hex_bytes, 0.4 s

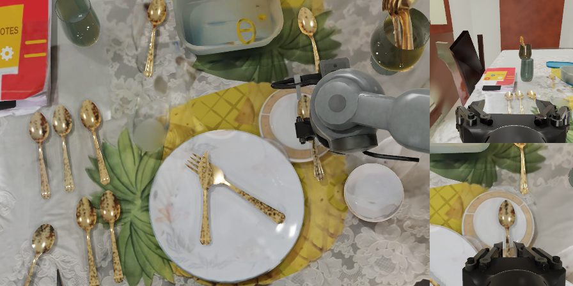R 171 1127 317, -1 99 15, 99 -1 14, 21. L -273 1016 68, -14 27 95, 99 1 14, 89. Camera 1174, 0 97 26, 100 0 0

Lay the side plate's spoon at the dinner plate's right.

7ED7FD8CE8038017F9FFF800800800800800800000
